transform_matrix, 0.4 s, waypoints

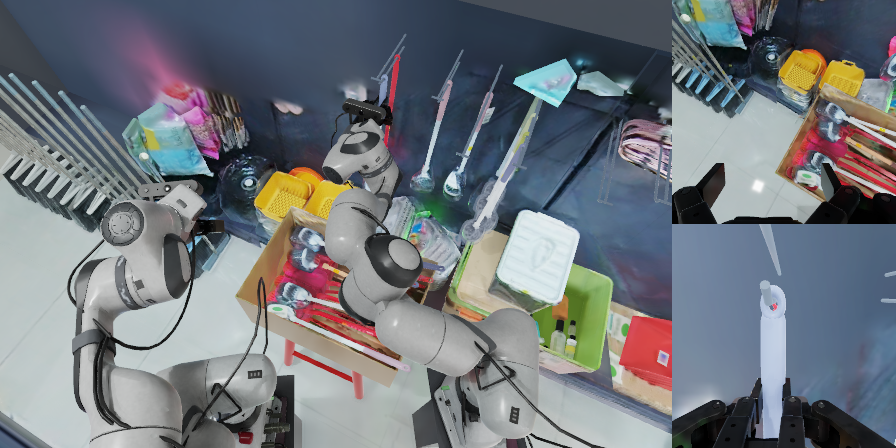R 828 -132 1078, 87 -49 -7, -49 -87 1, 20. L 350 364 1145, 48 -1 -88, 3 -100 3, 88. Camera -154 39 1988, 51 0 -86, -5 -100 -2
right matrix: 0.066 -0.488 0.870 0.828 -0.021 -0.872 -0.488 -0.132 0.998 0.014 -0.068 1.078; gripper: 0.020
left matrix: 0.878 0.030 0.477 0.350 0.041 -0.999 -0.012 0.364 0.476 0.030 -0.879 1.145; gripper: 0.088

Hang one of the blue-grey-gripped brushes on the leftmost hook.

right matrix: 0.042 -0.485 0.873 0.863 -0.006 -0.874 -0.485 -0.148 0.999 0.015 -0.039 1.077; gripper: 0.000
